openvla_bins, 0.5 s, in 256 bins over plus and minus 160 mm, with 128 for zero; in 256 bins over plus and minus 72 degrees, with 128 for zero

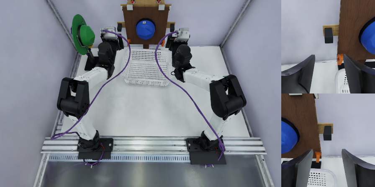R 192 -318 785, 4 -96 26, 100 2 -4, 56. L -143 -331 816, 8 -95 31, 100 7 -5, 55. Camera 842, -4 -47 -88

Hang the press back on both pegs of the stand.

128 128 129 128 128 128 165 128 129 130 128 128 128 164
